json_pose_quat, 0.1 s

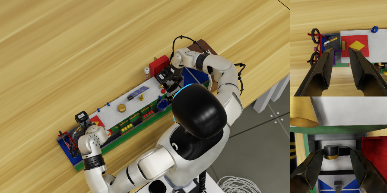R 303 -168 52, 1 35 -94, 100 -5 0, 45. L 307 200 147, 59 -5 -80, -7 -100 1, 25. Camera -308 417 1554, 37 -29 -88, -62 -79 0
{"right": {"position": [0.303, -0.168, 0.052], "rotation": [0.125, -0.713, -0.678, -0.129], "gripper": 0.045}, "left": {"position": [0.307, 0.200, 0.147], "rotation": [0.014, 0.949, -0.033, 0.312], "gripper": 0.025}}

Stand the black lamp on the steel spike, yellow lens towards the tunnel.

{"right": {"gripper": 0.034}, "left": {"position": [0.297, 0.186, 0.153], "rotation": [0.046, 0.918, -0.064, 0.388], "gripper": 0.029}}
